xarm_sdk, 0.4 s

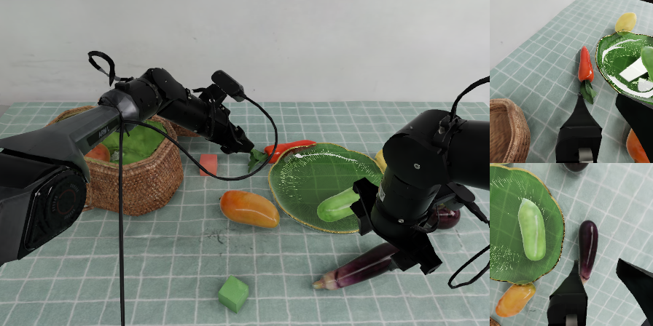R 295 -180 95, 15 -13 -98, -91 -41 -8, 61. L 548 28 95, 36 -62 -70, -86 -51 1, 50. Camera 16 33 517, 74 -2 -68, -2 -100 1
right.set_servo_cartesian([295.5, -179.9, 94.9, -175.2, -10.2, -66.6])
right.set_gripper_position(518)
left.set_servo_cartesian([547.6, 28.5, 94.7, 178.8, -45.5, -58.3])
left.set_gripper_position(429)

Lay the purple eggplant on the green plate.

right.set_servo_cartesian([295.5, -180.0, 95.0, -175.2, -10.2, -66.6])
right.set_gripper_position(511)
left.set_servo_cartesian([546.0, 21.9, 101.5, 178.5, -46.3, -58.9])
left.set_gripper_position(427)
